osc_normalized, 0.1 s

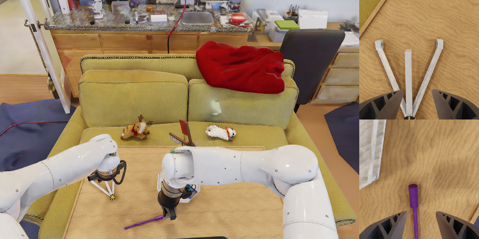R 400 47 100, -3 20 -98, -97 -22 -2, 34. L 549 272 113, 32 16 -93, 46 -89 1, 31. Camera -36 18 979, 73 -5 -68, -5 -100 2

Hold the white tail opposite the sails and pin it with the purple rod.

[0.003, 0.006, -0.013, -0.015, 0.004, 0.016, 0.19, -0.002, 0.016, -0.018, -0.004, 0.012, 0.008, 0.28]
